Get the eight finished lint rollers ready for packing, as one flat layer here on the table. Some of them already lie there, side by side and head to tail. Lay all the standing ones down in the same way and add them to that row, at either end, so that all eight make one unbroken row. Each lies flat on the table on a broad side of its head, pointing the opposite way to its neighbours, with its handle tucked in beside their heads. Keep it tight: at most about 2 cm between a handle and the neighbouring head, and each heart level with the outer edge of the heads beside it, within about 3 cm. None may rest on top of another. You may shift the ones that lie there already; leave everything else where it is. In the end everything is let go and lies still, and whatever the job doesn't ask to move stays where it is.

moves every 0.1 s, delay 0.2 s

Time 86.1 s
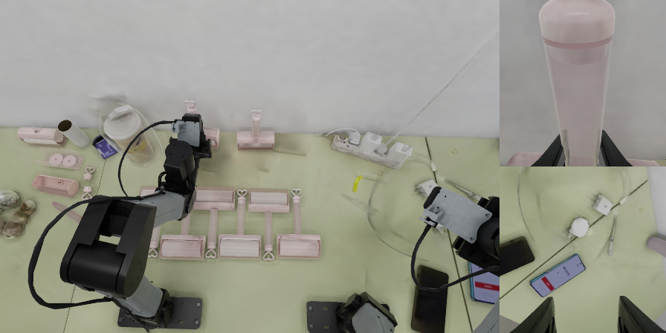C567 R595631277531588537542453578043 L461673356507522597600501493020

L482513469472500503490
L483509469472500503490
L483502467473500502490
L483499464473500502490
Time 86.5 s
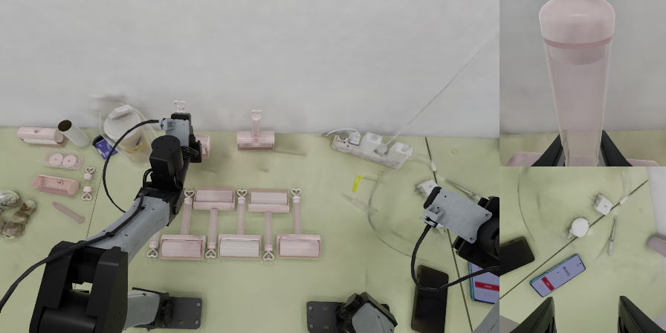C567 R595631277531588537542453578043 L456670348504539592600503495020

L480500458471501503490
L478503453470501503490
L477509449468501503490
L478514446468501503490
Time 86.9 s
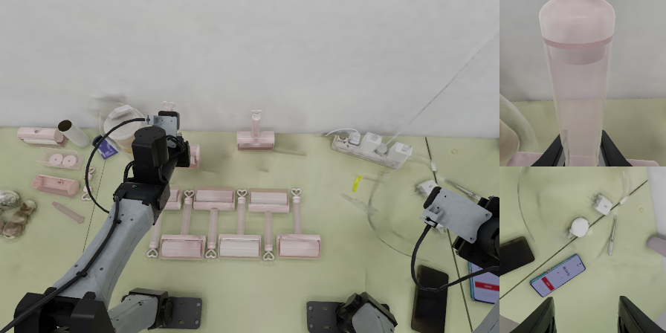C567 R595631277531588537542453578043 L449666340501557582600504496020

L484516454473502502490
L484517453473502502490
L483516452473502501490
L484510458477501501490
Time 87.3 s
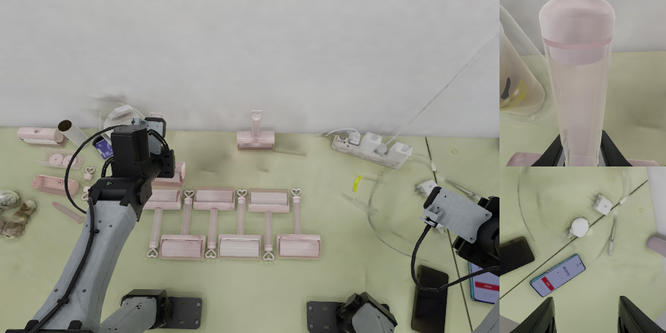C567 R595631277531588537542453578043 L442667329498575566600506496020

L483511457477501501490
L483513454475502500490
L486511459478502500490
L484514459476501500490
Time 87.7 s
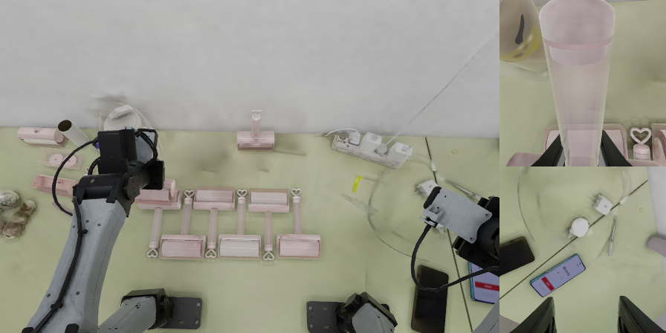C567 R595631277531588537542453578043 L435671317495588548600507496020

L482518457473501499490
L485516463476501499490
L481517462475500499490
L480518462474500499490
